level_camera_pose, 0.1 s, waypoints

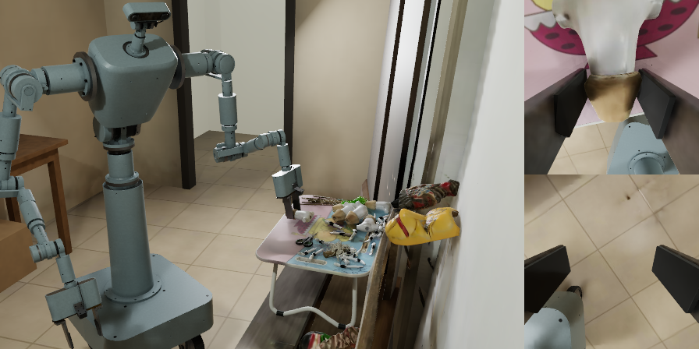R -568 1058 1368, 24 94 -25, -77 2 -64, 88. L 123 824 1823, 17 98 -11, -55 0 -84, 49. Base. Camera 855, 0 34 94, 100 0 0
R358765592524594475423502436088 L531706706517598489445500416049 B500500500

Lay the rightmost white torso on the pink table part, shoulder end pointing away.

L531706706517598490446501416006
